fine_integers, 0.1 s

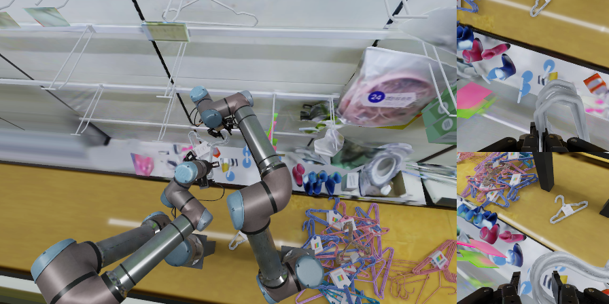R 582 138 872, -13 -32 -94, -51 83 -22, 40. L 407 192 871, 42 -12 -90, -24 94 -24, 5. Camera 81 -13 1883, 37 12 -92, 12 -99 -8
58227,13810,87162,7410,-28042,4197,4036,40711,19152,87134,-4047,26885,-2575,524

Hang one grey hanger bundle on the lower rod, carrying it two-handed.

58160,13478,86867,7388,-28100,4196,3999,40711,19153,87127,-4054,26871,-2585,12
